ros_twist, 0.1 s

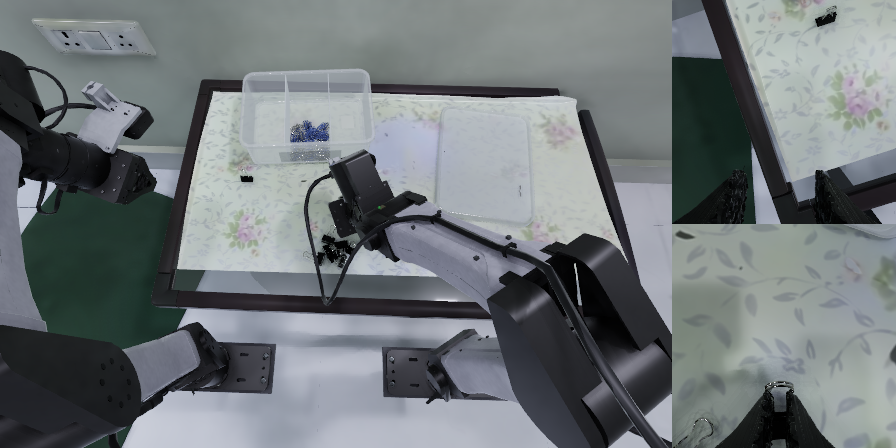R 298 -36 42, 51 17 -85, 38 -92 4, 9. L 257 291 202, 32 -13 -94, -34 -94 1, 36. Camera 6 -13 662, 38 1 -93, 3 -100 0

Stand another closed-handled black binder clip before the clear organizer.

right_twist: {linear: {x: 0.045, y: -0.039, z: 0.004}, angular: {x: 0.07, y: -0.51, z: -0.46}}
right_gripper: {position: 0.005}
left_twist: {linear: {x: 0.000, y: 0.000, z: 0.000}, angular: {x: 0.00, y: 0.00, z: 0.00}}
left_gripper: {position: 0.036}
